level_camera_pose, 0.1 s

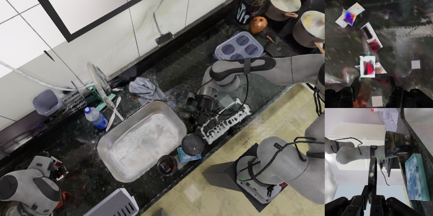R 163 903 182, -31 3 -95, 1 100 3, 10. L -488 960 -10, -8 99 9, 85 2 53, 52. Camera 1027, 0 95 32, 100 0 0
R541726296469503405501600503010 L378740248492599509585502553052

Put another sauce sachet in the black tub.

R541726296469503405501600503000 L375743248495600509585500553052
